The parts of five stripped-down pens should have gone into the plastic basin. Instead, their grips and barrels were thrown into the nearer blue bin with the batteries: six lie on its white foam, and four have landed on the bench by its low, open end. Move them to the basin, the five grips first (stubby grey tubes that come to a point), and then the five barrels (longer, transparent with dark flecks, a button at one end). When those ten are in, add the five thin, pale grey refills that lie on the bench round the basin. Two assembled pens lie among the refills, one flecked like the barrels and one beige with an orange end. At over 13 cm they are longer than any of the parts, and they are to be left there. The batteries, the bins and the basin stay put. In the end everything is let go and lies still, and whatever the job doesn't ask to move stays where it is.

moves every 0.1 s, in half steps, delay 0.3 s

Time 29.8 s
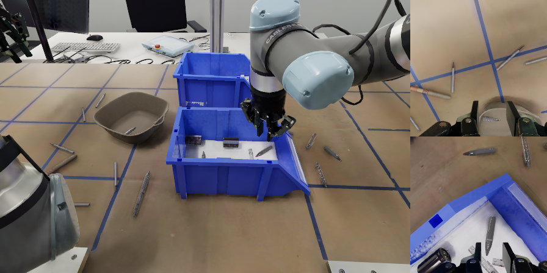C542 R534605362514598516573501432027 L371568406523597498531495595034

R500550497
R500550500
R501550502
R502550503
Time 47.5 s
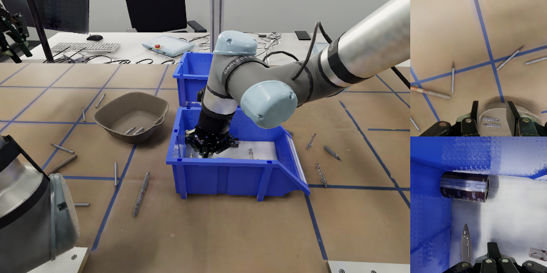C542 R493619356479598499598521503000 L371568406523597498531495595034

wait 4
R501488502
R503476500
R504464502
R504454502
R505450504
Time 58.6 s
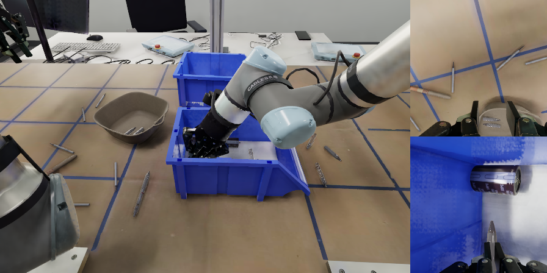C542 R485617354450587499587550500008 L371568406523597498531495595034

R504448502
R504448502
R504448502
R504448502
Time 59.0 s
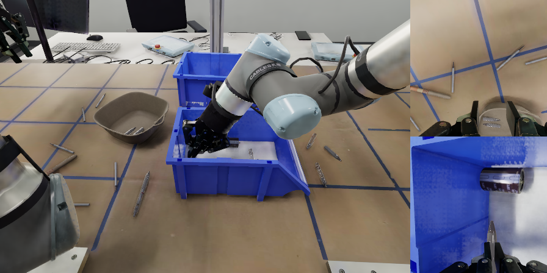C542 R485611354450587499587550500008 L371568406523597498531495595034

R504448502
R504448502
R504448502
R504448502
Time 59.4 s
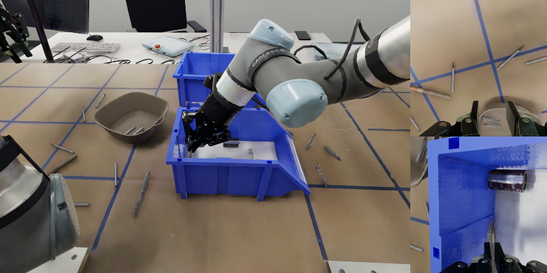C542 R485605354450587499587550500008 L371568406523597498531495595034

R504448502
R504452502
R504464502
R504474502
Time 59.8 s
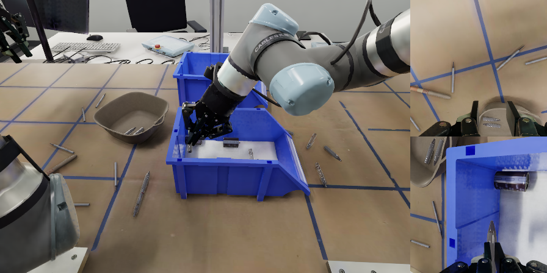C542 R486600354450587499587550500008 L371568406523597498531495595034

R502484503
R501492502
R501494502
hold
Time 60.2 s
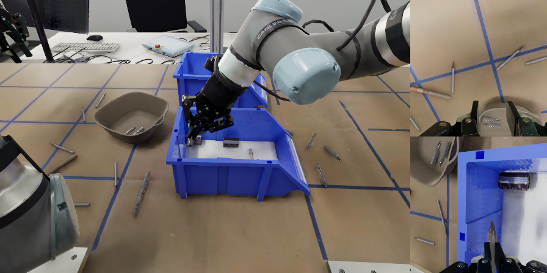C542 R486595354450587499587550500008 L371568406523597498531495595034

hold
hold
hold
hold
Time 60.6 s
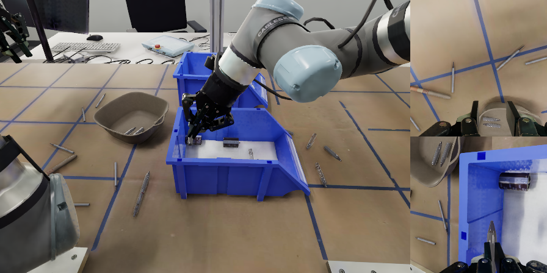C542 R486594354450586500586550500008 L371568406523597498531495595034

hold
R495490506498502497492
R481460518496510491492
R465420530493518480492
R450380533493526473492
R443356531493530470492
R451366521494526475492
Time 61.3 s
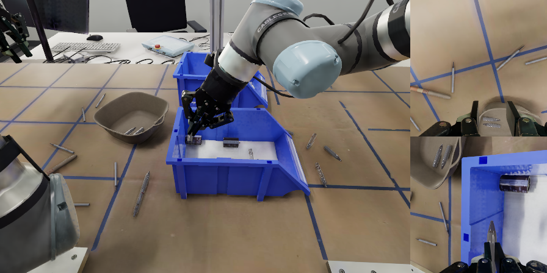C542 R486592355451587500587549499008 L371568406523597498531495595034

R464400511496520481492
R478438504497512490492
R488466501498506494492
R494484499500502497494
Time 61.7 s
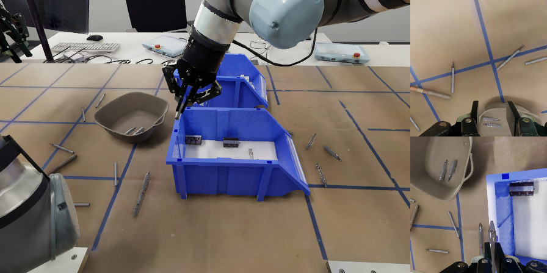C542 R480578359461592502591539487008 L371568406523597498531495595034

R497494500
hold
hold
hold
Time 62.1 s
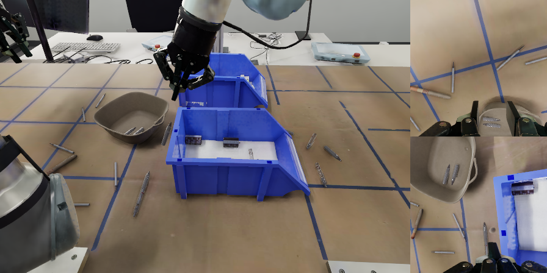C542 R478572360464593503592536484000 L371568406523597498531495595034

hold
hold
hold
R499502498
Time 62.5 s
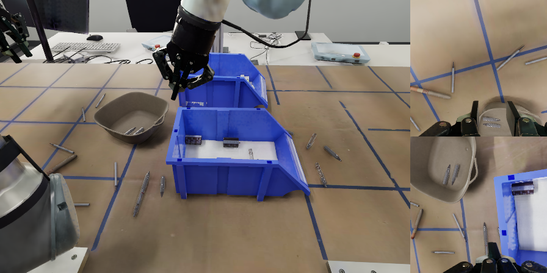C542 R478571360465593503592535484000 L371568406523597498531495595034

R498506497500492497500
R493512493503482493500
R489520488506468488500
R484528484508454484500
R480534480512442479500
R475540476512430476500
R472546471513418473500
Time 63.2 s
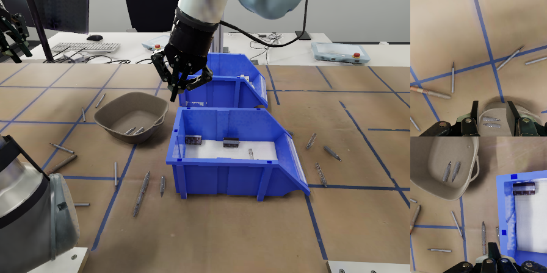C542 R477573359466594502594534491000 L371568406523597498531495595034

R469550468513408471500
R469552463513400471500
R468552462512394469500
R466552460509390469500
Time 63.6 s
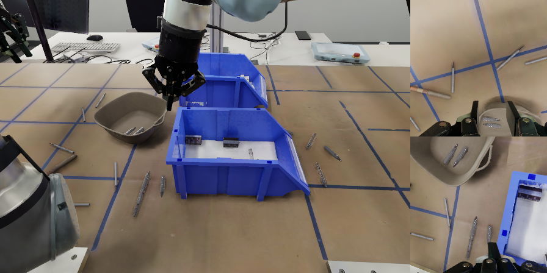C542 R474577356475597499595525518000 L371568406523597498531495595034

R465552459508386467500
R467550457507386468500
R468548459504388468500
R469546461501392470500
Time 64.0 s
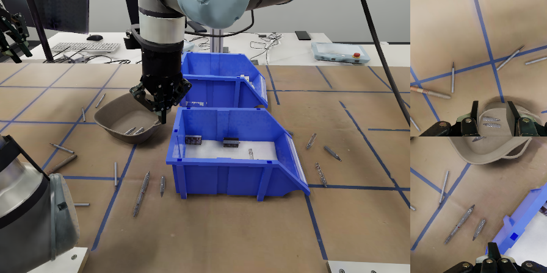C542 R470583352489599497581511558000 L371568406523597498531495595034

R470542462499398471500
R473538465497406472500
R477532468497416475500
R480528472495428479500
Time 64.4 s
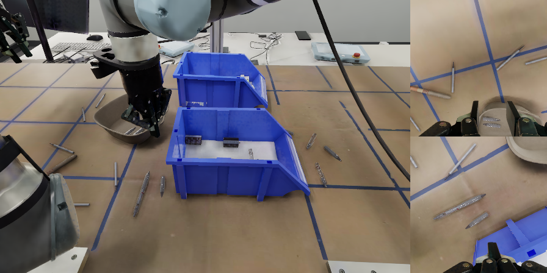C542 R466589347503600497546501589000 L371568406523597498531495595034

R484522477494442482500
R488516484495458486500
R493510490499472491500
R496506495498484494500
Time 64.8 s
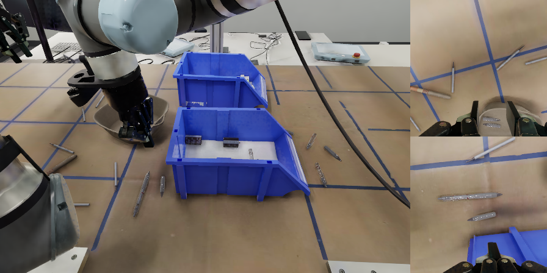C542 R463593343514599500512499599000 L371568406523597498531495595034

R499504498500492497500
hold
hold
hold
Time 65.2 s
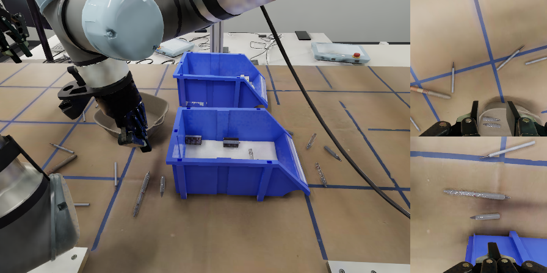C542 R462594341519598501498500600000 L371568406523597498531495595034

hold
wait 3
R502512499498500501540
R504522499498498501540
R506534498498498501540
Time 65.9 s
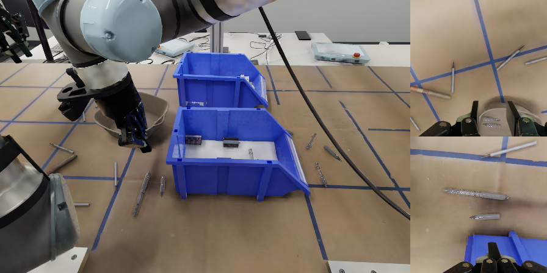C542 R462594341519598501496500600000 L371568406523597498531495595034

R509540499498498501540
R510544500500498500540
R510546500500498500540
R510548500500498500540
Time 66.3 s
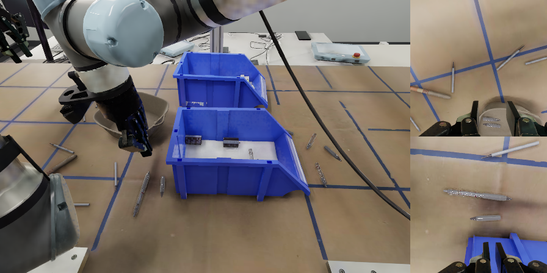C542 R463597341519598501496500600018 L371568406523597498531495595034

R510548500500498500539
R510548500498498501532
R510548500498498501519
R510548500498498501505
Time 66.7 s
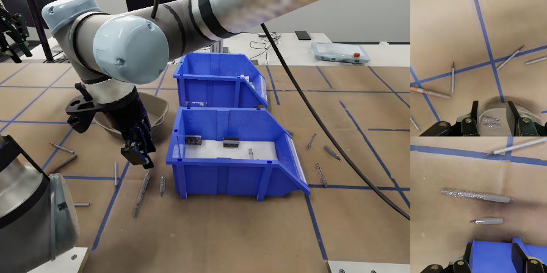C542 R463602341518598501495500600053 L371568406523597498531495595034

R507548500
R507548500
R507548500501498502500
R507548500
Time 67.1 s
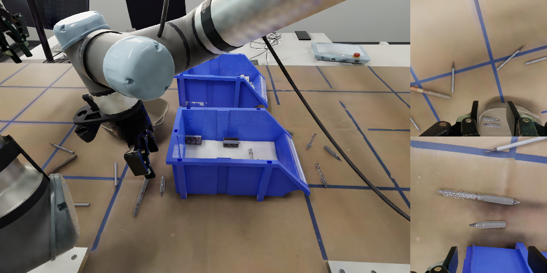C542 R464608341518598501494500600079 L371568406523597498531495595034

R507548500
R506548501
R506548501
R506548501
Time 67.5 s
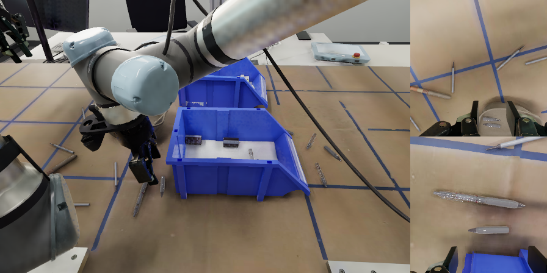C542 R465613341518598501493500600079 L371568406523597498531495595034

R506548501
R504548502
R504548502
R504536502
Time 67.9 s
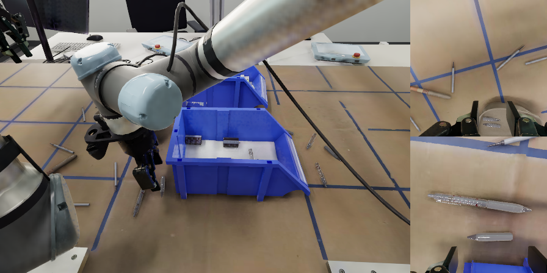C542 R465619340517598502493500600079 L371568406523597498531495595034

R504534502
R506532501
R506530501
R506522501
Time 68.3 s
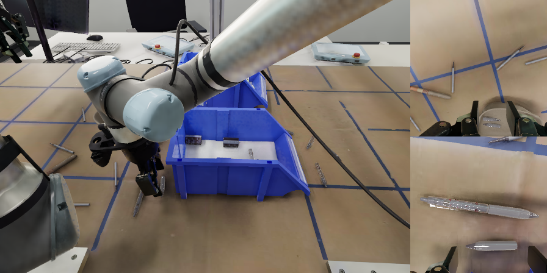C542 R466625341517598502493500600079 L371568406523597498531495595034

R506514501
R504508502
R504504502
R503502500500498500470
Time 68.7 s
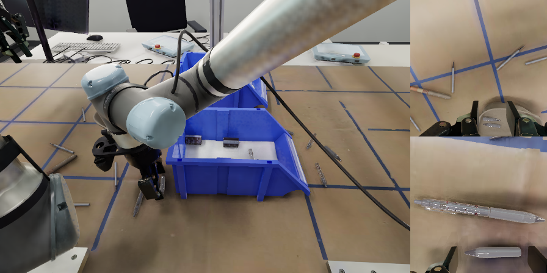C542 R466628340517598502493500600079 L371568406523597498531495595034

R501502502500498500470
R501502502500498500470
hold
R501500502500500500481
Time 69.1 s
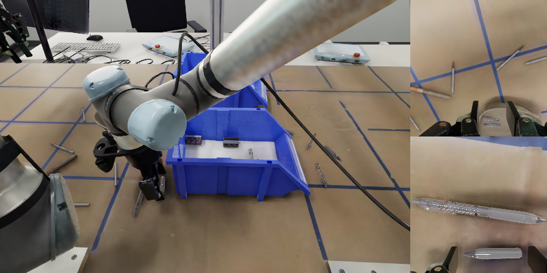C542 R466629341517598502493500600079 L371568406523597498531495595034

R502494499500500500486
R502494499500500500486
R502494499500500500486
R500494497
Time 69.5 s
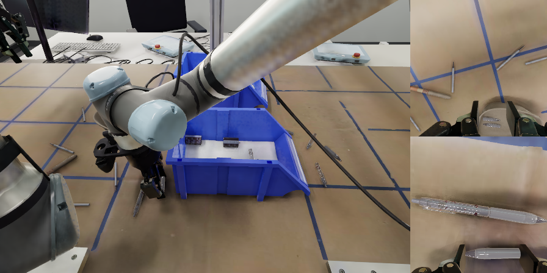C542 R467629341517598502492500600063 L371568406523597498531495595034

R499496498
R499496498
hold
R497490500
R497482500
R494474499
R493468500
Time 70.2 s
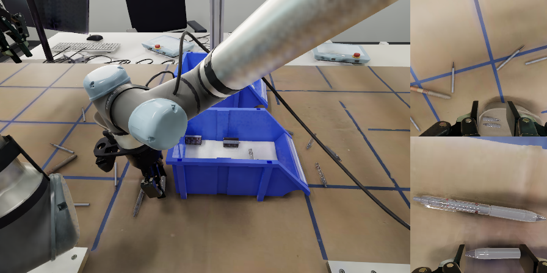C542 R467628341517598502492500600063 L371568406523597498531495595034

R496466501500502500490
R496464501500504500490
R497464500500512500490
R497462500500520500490
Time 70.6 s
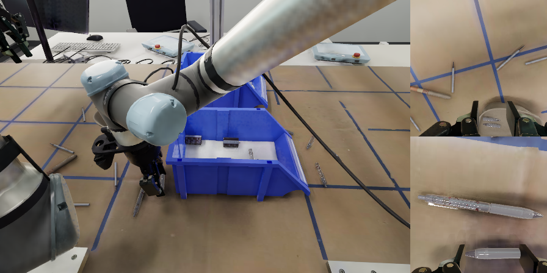C542 R467625340517598502492500600063 L371568406523597498531495595034

R497472500500518500490
R498480501500514500490
R498490501500508500490
R500494503
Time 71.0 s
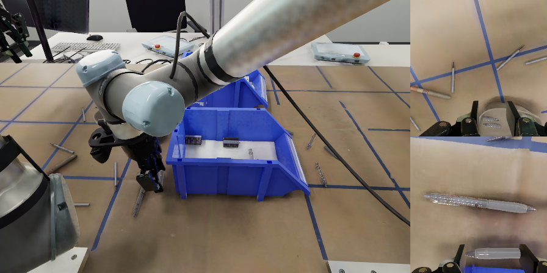C542 R466621340518598501496500600063 L371568406523597498531495595034

R500498503
hold
hold
hold
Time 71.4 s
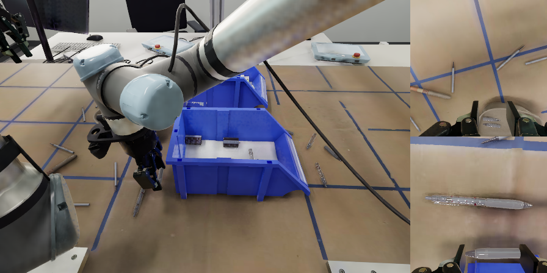C542 R466619340518598500500500600063 L371568406523597498531495595034

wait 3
R493496510498502501490
R473484537500506503490
R448464575501512504490
R423444615501520504490
R406422649502526506490
R399406671502532506490
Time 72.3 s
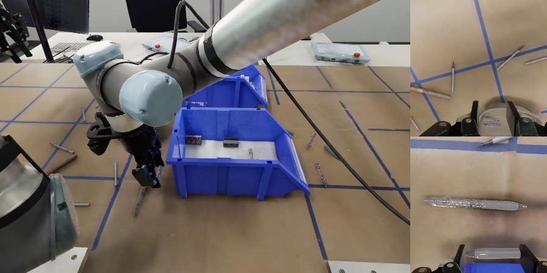C542 R465618342517599500502500600063 L371568406523597498531495595034

R402398679501534509490
R414398671501532509490
R429410648500528507490
R450430612501522504490
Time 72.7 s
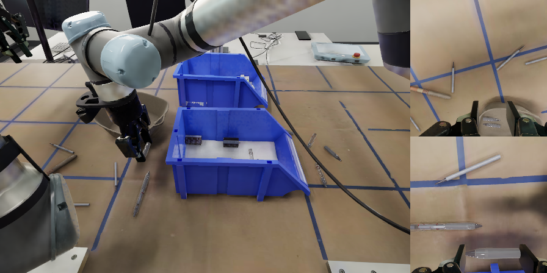C542 R454609359514599499512499599063 L371568406523597498531495595034

R468454572500514503490
R483474542501508502490
R492488520
R497496510
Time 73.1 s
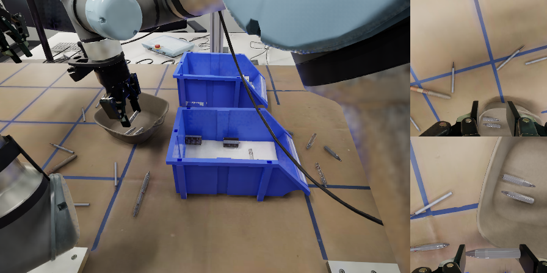C542 R445598377511599498523499597063 L371568406523597498531495595034

hold
hold
hold
hold
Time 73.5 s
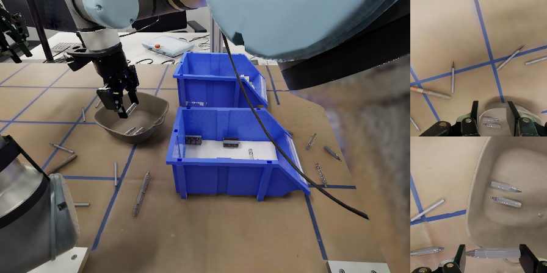C542 R443596381510599498526499597063 L371568406523597498531495595034

hold
R491516514500506500490
R465556555500516503490
R436610603502532506490
R415662642501544509490
R412690655503550510490
R432654621501538509490
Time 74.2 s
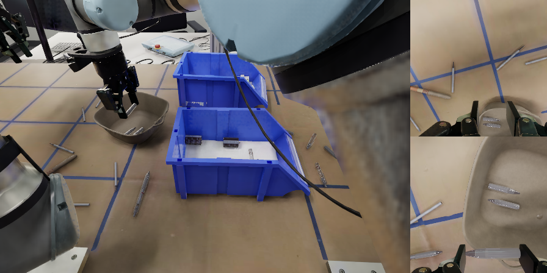C542 R442598383510599498529499596063 L371568406523597498531495595034

R449628593500532507490
R469582557501520504490
R482550533500512503490
R490526517501506502490
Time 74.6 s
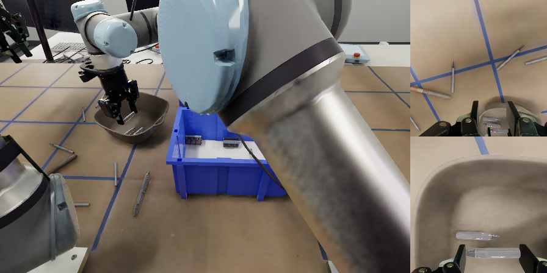C542 R432618400506600497545500589063 L371568406523597498531495595034

R494512509
R496506505
hold
hold
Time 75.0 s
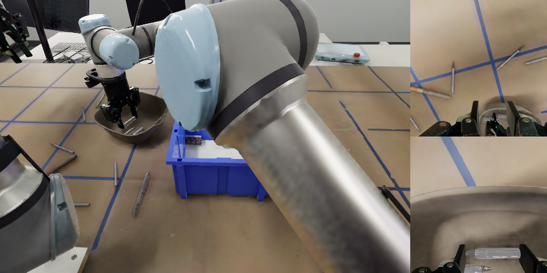C542 R430625405505600497551500586063 L371568406523597498531495595034

hold
hold
hold
R502498499500500500514
